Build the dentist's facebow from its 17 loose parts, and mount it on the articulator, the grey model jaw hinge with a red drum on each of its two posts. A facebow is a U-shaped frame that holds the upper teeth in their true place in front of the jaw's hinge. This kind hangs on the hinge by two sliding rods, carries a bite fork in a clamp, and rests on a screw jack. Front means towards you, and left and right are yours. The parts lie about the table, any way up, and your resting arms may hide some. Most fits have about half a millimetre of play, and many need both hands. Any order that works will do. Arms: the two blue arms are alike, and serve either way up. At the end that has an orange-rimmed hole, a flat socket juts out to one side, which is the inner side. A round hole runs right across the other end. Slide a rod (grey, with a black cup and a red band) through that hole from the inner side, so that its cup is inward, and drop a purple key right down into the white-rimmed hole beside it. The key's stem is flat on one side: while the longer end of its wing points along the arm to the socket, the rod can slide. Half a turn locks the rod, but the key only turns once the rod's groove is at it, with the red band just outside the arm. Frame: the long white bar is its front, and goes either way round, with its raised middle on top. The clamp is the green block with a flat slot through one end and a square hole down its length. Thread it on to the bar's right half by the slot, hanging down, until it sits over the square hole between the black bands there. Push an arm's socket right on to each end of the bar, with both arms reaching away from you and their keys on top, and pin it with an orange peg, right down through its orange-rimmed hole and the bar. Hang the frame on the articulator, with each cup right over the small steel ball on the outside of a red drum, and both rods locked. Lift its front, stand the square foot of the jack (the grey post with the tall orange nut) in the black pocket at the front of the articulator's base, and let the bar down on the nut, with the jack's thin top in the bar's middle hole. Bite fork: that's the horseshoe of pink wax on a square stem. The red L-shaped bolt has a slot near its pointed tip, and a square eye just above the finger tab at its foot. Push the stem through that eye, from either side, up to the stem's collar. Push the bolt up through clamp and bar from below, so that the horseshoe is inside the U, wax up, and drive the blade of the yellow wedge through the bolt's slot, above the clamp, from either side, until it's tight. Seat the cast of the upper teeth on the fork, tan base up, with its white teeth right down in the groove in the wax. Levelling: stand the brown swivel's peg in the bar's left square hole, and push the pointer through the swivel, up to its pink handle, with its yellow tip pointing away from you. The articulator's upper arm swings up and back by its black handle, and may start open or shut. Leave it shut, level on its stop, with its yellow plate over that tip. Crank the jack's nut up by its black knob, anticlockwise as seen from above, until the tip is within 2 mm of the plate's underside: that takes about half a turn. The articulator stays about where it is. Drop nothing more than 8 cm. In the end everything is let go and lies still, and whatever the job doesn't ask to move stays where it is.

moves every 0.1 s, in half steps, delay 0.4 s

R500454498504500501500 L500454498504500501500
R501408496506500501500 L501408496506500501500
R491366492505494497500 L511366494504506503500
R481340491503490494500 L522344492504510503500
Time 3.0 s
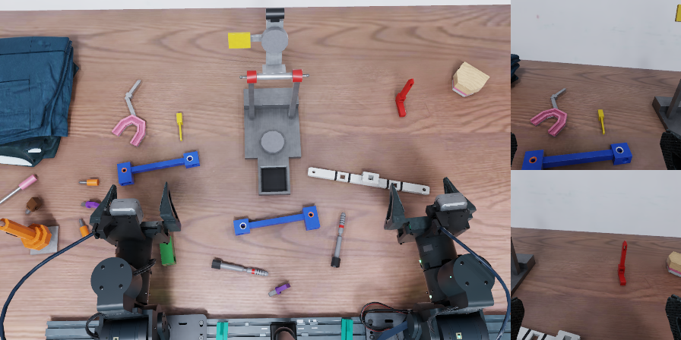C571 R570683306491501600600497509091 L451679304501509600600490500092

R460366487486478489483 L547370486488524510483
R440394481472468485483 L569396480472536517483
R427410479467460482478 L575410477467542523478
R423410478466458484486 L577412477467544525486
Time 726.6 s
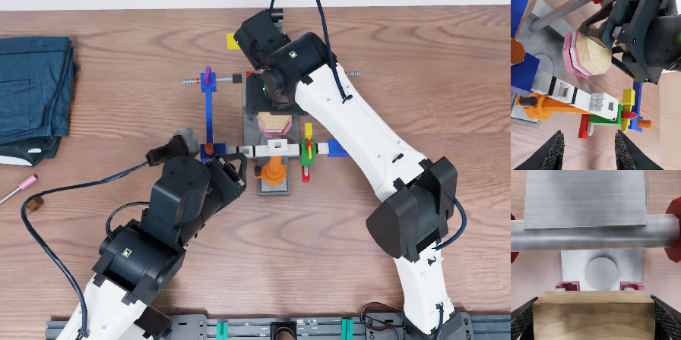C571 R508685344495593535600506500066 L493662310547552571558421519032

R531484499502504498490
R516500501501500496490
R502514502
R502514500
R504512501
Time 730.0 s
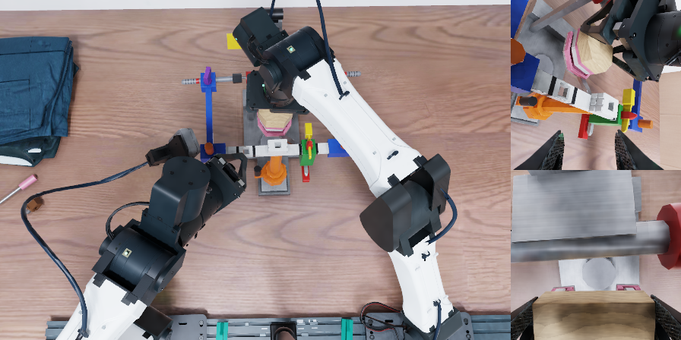C571 R508686344497594533600504496066 L493662310547552571558421519032

R500492498
R500492498
R500492498
R500492498
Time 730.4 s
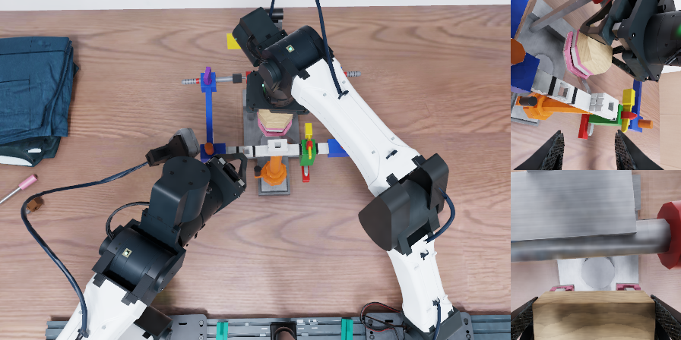C571 R508686344498595532600503496066 L493662310547552571558421519032

R500494498
R500492500
R500492500
R500492500
R498492500
R498492500
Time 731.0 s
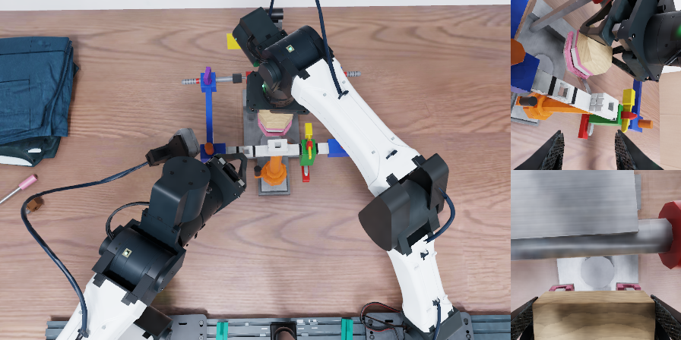C571 R508686344498595532600503497066 L493662310547552571558421519032

R504482499508500501490
R513472496516500501490
R513474494514500501490
R511472494512500500490
R511478494508500499490
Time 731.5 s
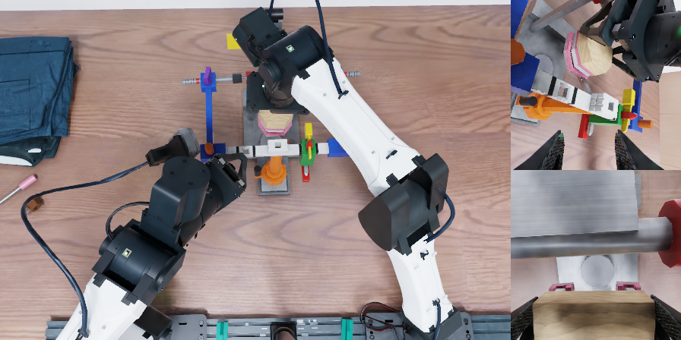C571 R508686344498595532600503497066 L493662310547552571558421519032

R509478494508500499490
R509476494506500499490
R509476494506500499490
R503492496502500498490
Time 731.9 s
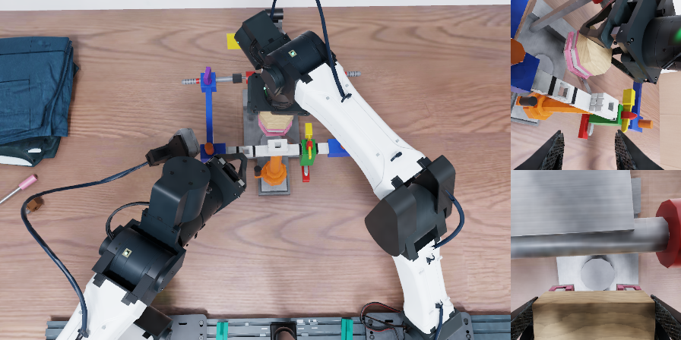C571 R508686344497594535600504498066 L493662310547552571558421519032

R496506497498498498490
R496504497
R498504500
R498504498
R496504497
R498504498
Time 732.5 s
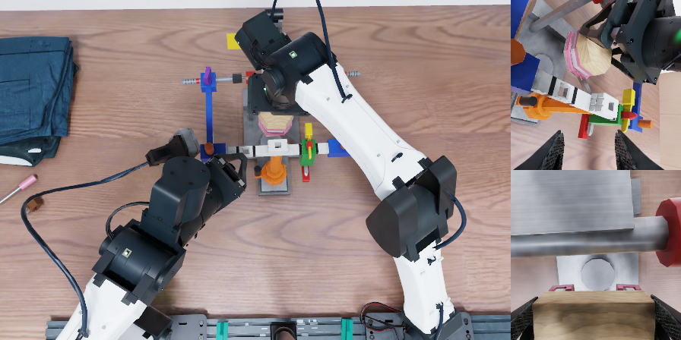C571 R508686344497594535600504498066 L493662310547552571558421519032

R498504498
R498504498
R498504498
R498504498
R498504498
R498504498
R498504498
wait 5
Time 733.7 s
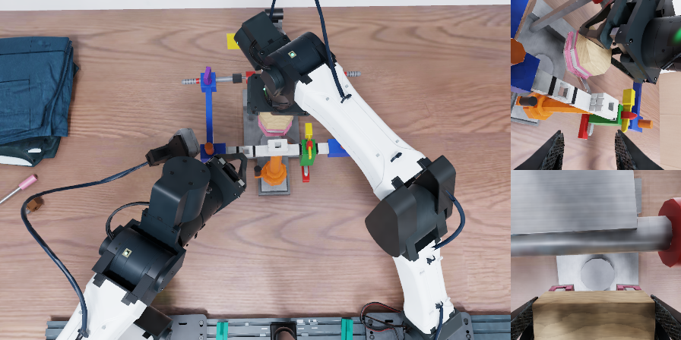C571 R508686344497594535600504498066 L493662310547552571558421519032

R504502501500502498490
R506500503503502494490
R505522495495502495490
R504544487489500496490
R504542487489500496490
R504538487489500496490
R507490497502502502490
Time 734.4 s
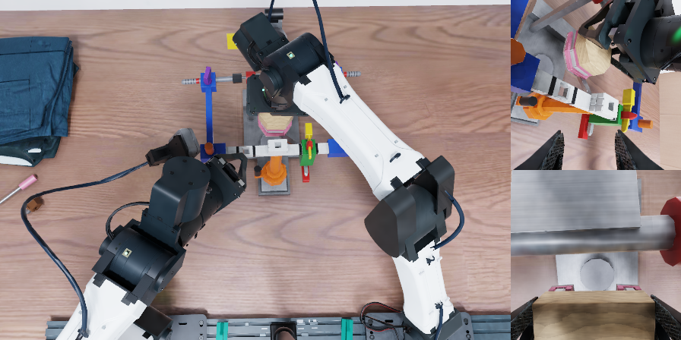C571 R508687344498593536600502499066 L493662310547552571558421519032

R507444507513504508490
R505446505513502508490
R505450505511502508490
R502480500503502505490
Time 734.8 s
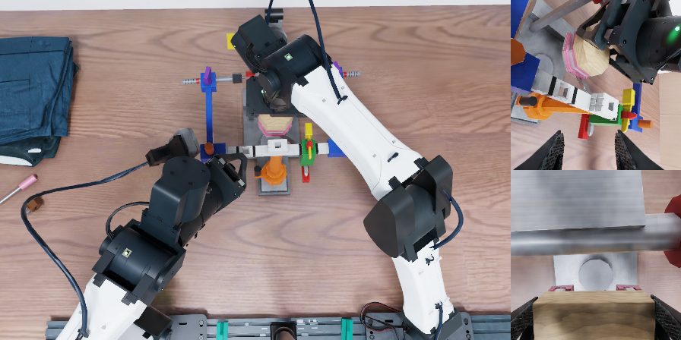C571 R508687344499593536600502499066 L493662310547552571558421519032

R498506498495502503490
R498504498
hold
hold
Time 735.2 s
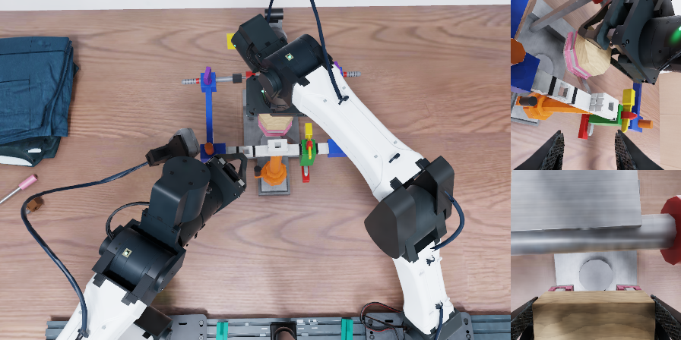C571 R508687344499593536600502499066 L493662310547552571558421519032

hold
R500502500498500502514
R500502502498502502512
R502500502500502502508
R503490507
R503482507506502503500
R503482507506502503500
R505480507506502503500
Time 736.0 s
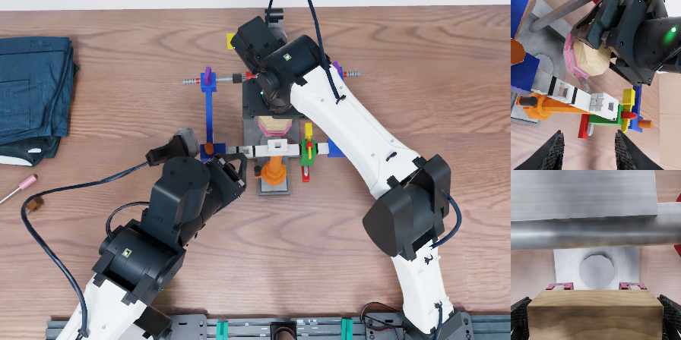C571 R508689343499595532600502499077 L493662310547552571558421519032

R504480509506502503500
R504480509508502501500
R504480509508502501500
R506480509508502501500
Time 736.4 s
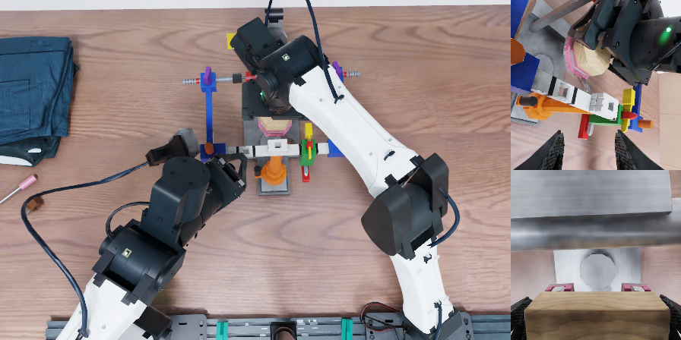C571 R508689343498595532600502499077 L493662310547552571558421519032

R506480509508502501500
R504480509508502501500
R504480509508502501500
R506480509508502501500
R504480509508502501500
R506480509508502501500
R506480509508502501500
R506480509508502501500
R510436502514506502500 L469478501494492499500
R517390495520508504500 L440456504490486500500
R515372486521504508500 L403458507480474498500
R505370485522496512500 L387474508474470499500
R521380475519488518489 L373508506466468498500
R538390468516484521489 L371520505464468496500
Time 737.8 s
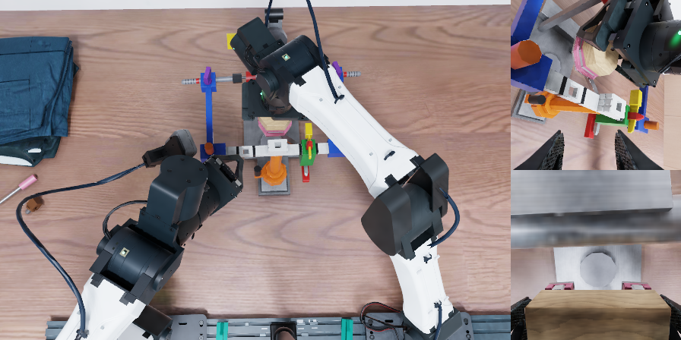C571 R509687341499595531600501498077 L488662310542558570559424528032

R550386446519472528485 L369524503465468490496
R559380431525462533490 L371526503466470488500
R560386415530454534485 L371532505467470482500
R556394402535448533489 L369536507469468480500
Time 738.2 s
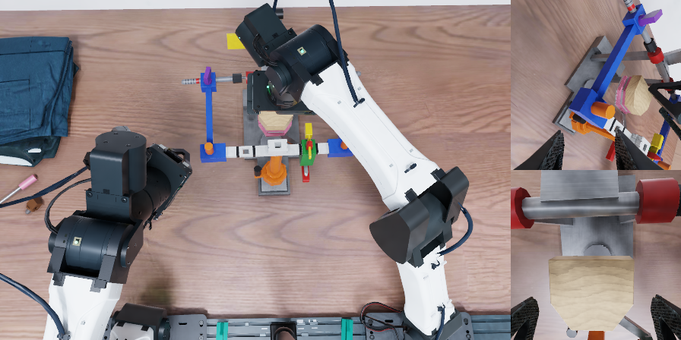C571 R510674338492593536600508502067 L463663311524573564548433557032

R550416391537446529485 L367544506472466477500
R545436386540446526490 L367546505472466475500
R541456383545446522494 L365552502473462469500
R538468381549446521500 L365556504473456467500
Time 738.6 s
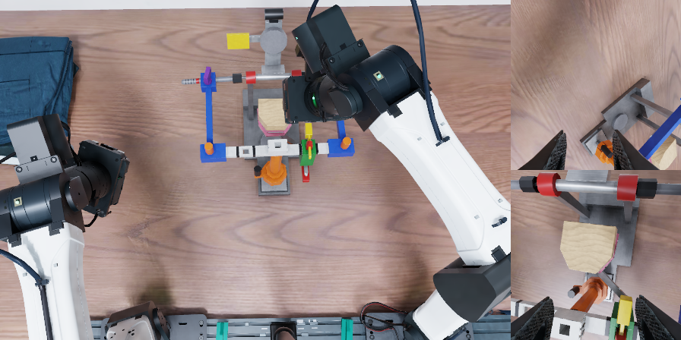C571 R520657327469583546595524522047 L438671311516585550524448582029

R532482390550450515500 L365562502478454466500
R522492398549452513500 L368564501478452464500
R514502421539460509500 L370570499481450460500
R509508439531468506500 L370574501483448458500
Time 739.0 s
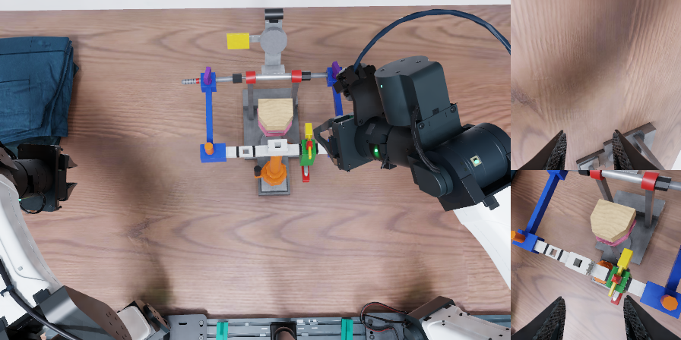C571 R528650309446565552582528550036 L413681311519591537494463593029

R504506464522480502500 L376580502485448457500
R502504480514488501500 L378584502487446457500
R503500492508494501500 L395584506493450460500
R503500494506496501500 L410582504494454464500
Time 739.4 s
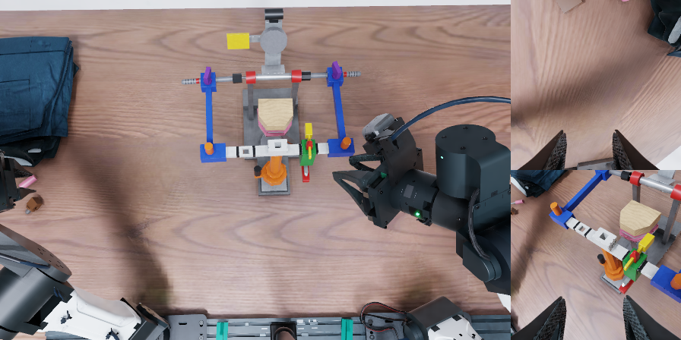C571 R532650296431550553569521570036 L389694310529590531464480591029

R505500495 L438566505497464471500
R505500497 L458556509500472478500
R505500497 L480532509501482486500
R505500497 L495514507500488490500
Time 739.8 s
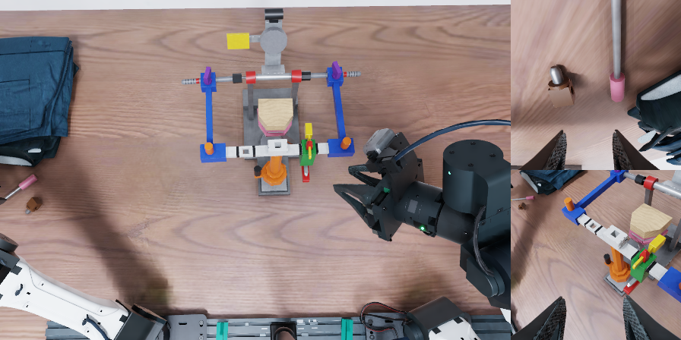C571 R532650294429548551565518574036 L369709308539586534440496580029

R501490494506498501500 L504490509500496498500
R497482493508496501500 L510476510501502504500
R497480493508496501500 L510478510
R499480496508498501500 L509478506
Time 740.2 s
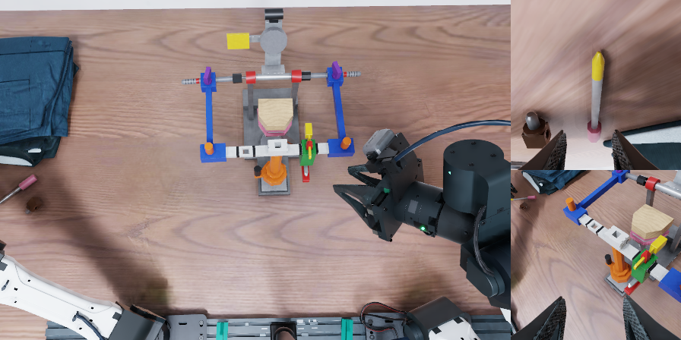C571 R531650294428548551565518574036 L363715309541583537433500574029

R499480494508498501500 L507478505
R501478494508498503500 L505478505
R501478494508498503500 L505478505
R501478494508498501500 L505478505
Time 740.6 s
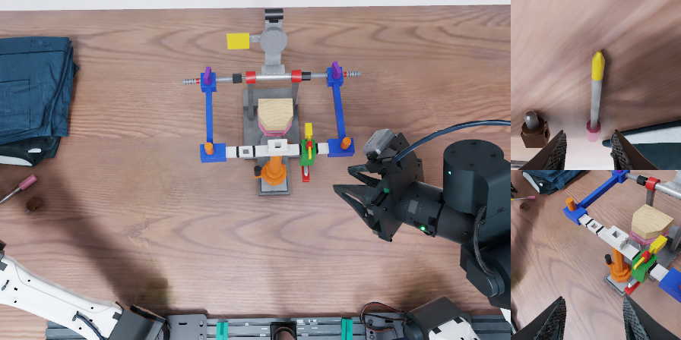C571 R531650294428548551565518574036 L363715309541583537432501574029

R501478494508498501500 L505478505
R501478494509498504500 L505478505
R501478494509498504500 L505478507
R501480494508498501500 L505478507
R501482496508498501500 L503480507
R501482496508498501500 L505486505
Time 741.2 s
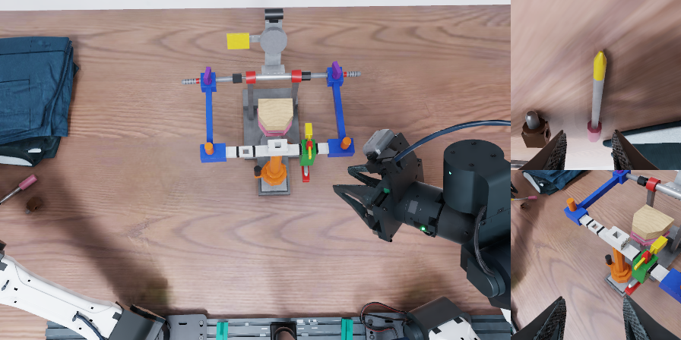C571 R531650294428548551564518574036 L363715308541583537432501574029

R501480494508498501500 L505488505
R501480494508498503500 L505486505
R501480494508498503500 L505486507
R501480494508498501500 L505486507
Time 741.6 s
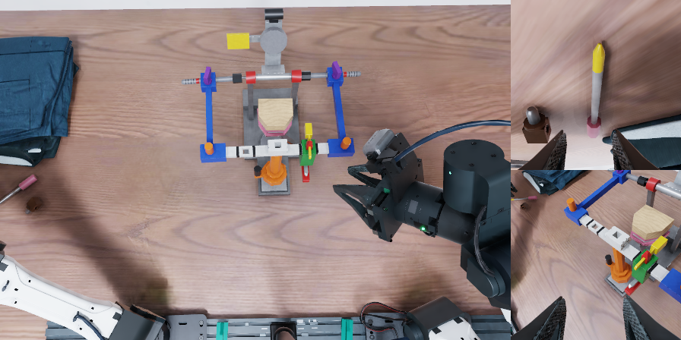C571 R531650294428548551564518574036 L363714308541583537432500574029

R501480494508498501500 L505486507
R501480494508498501500 L505486507
R501480494508498503500 L505486507
R501480494508498503500 L505486507
R501484496508498501500 L503488505
R501484496506498501500 L504494503
R501486496506498501500
R501484496506498501500
R501486496506498501500
R501486496506498503500
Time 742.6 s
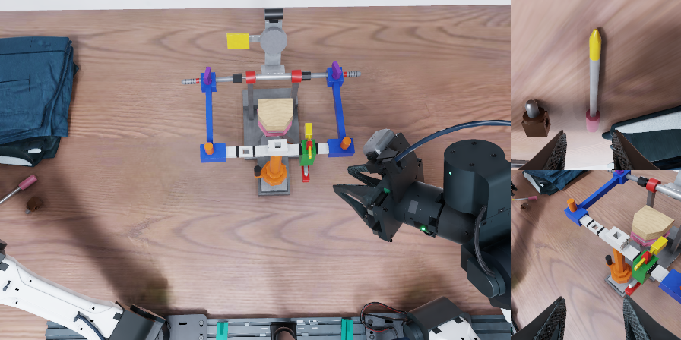C571 R531650294428547551564518575036 L364712309540584538433498574029

R501486496506498503500
R501488496
R500488498
R500488498
R500488498
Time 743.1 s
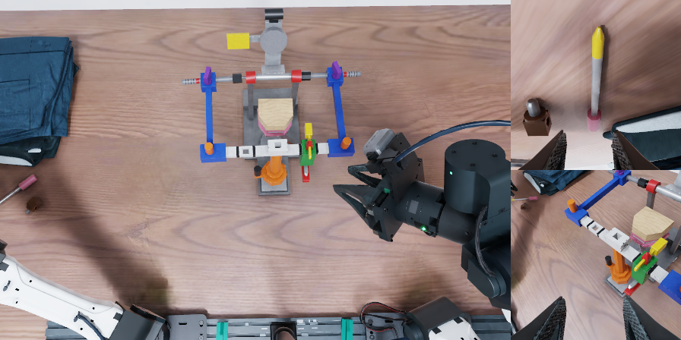C571 R531650294428547551564518575036 L364713309540584537433499574029

R500488498
R500488498
R500488498
R502488498
R502490498
R500490498
R500492498
R502492500
R502492500
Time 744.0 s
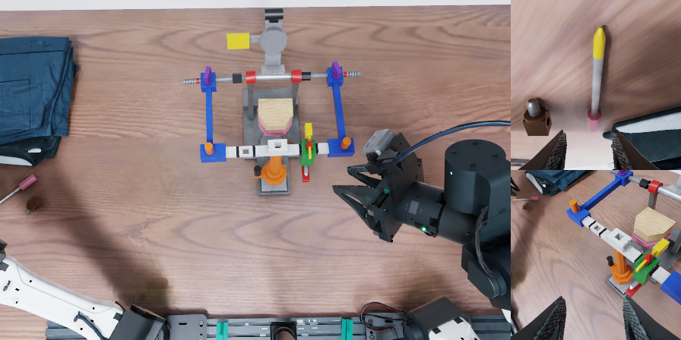C571 R531649293427547550563518576036 L364713309540584537432499574029

R502492498 L509534506495500493500
R500492498 L521570510492498486500
R502492500 L529578519495498485500
R502492500 L535578521497496481500
R502492500 L525546519500496488500
R502492500 L515516517505496495500
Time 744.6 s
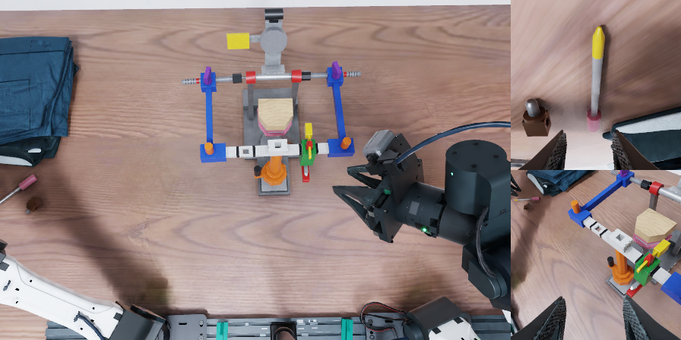C571 R531649293427546550563517576036 L364714310539584537433499574029

R502492500 L512510512505496495500
R500492500 L510506510505498495500
R500492500 L506500509
R502492500 L503498509
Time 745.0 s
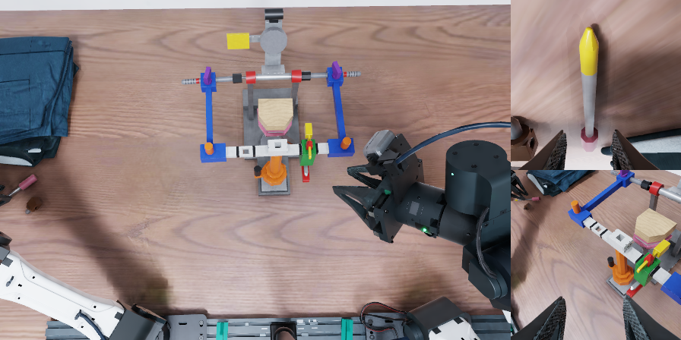C571 R531649293427546550563517576036 L367720313540584537432500574029

R502494500 L503498507
R502492500 L503498507
R502494500 L502500502502500498500
R504492501 L500502500500504502500
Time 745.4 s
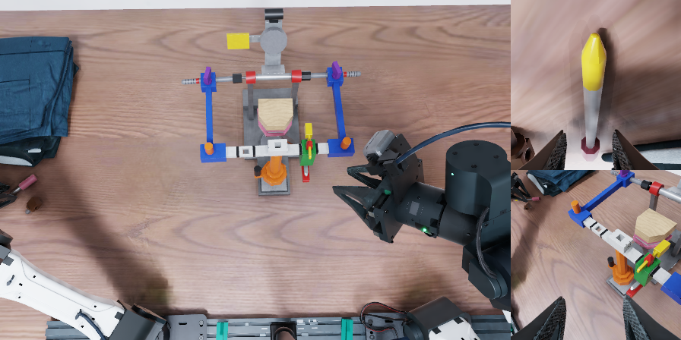C571 R531649293427546550563517576036 L368721314541583537432500574029

R504494501
R502492500
R500492500
R502492500
R502494500
R502494500
R502494500
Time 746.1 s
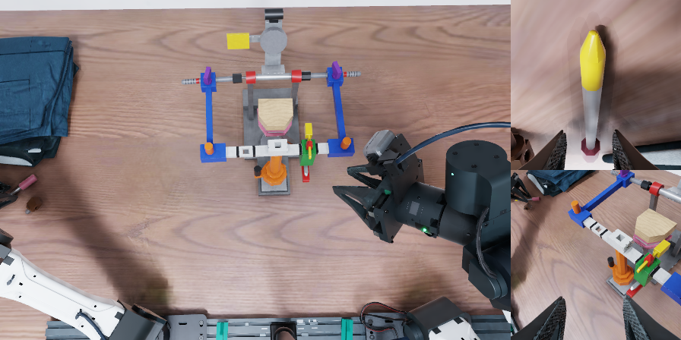C571 R531649293427546550563517576036 L368721314541583537433501574029

R502494500
R502494500
R502494500
R502494500
R502494500
